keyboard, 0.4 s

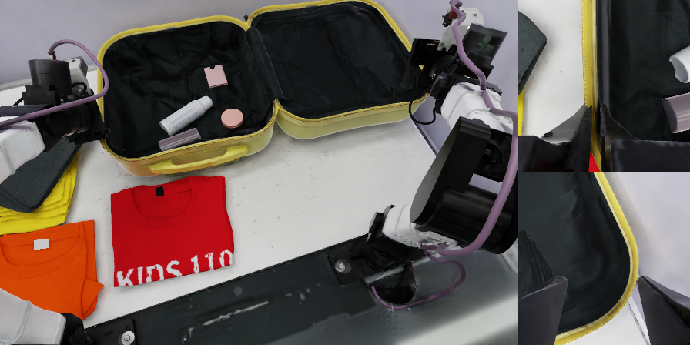R 368 554 567, 12 45 88, 99 1 -14, 68. L -350 601 450, -9 73 67, 97 -9 23, 10. Camera 719, -1 87 49, 100 1 0

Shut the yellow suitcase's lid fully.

R> d10 f3 s3 i1 L> a3 f1 s1 x10
